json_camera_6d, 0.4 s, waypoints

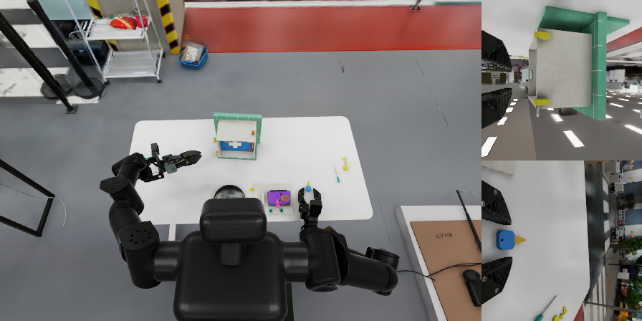R 329 141 1347, 14 -66 73, 99 12 -9, 43. L -192 -24 1292, 94 -29 16, -1 -50 -87, 23. Camera 1256, -1 -49 -87
{"right": {"position": [0.329, 0.141, 1.347], "rotation": [0.030, -0.739, -0.672, 0.989, 0.120, -0.087], "gripper": 0.043}, "left": {"position": [-0.192, -0.024, 1.292], "rotation": [-0.332, -0.818, 0.470, -0.009, -0.495, -0.869], "gripper": 0.023}}

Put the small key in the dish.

{"right": {"position": [0.329, 0.140, 1.348], "rotation": [0.029, -0.740, -0.673, 0.989, 0.119, -0.087], "gripper": 0.000}, "left": {"position": [-0.192, -0.024, 1.292], "rotation": [-0.332, -0.818, 0.470, -0.008, -0.496, -0.868], "gripper": 0.023}}
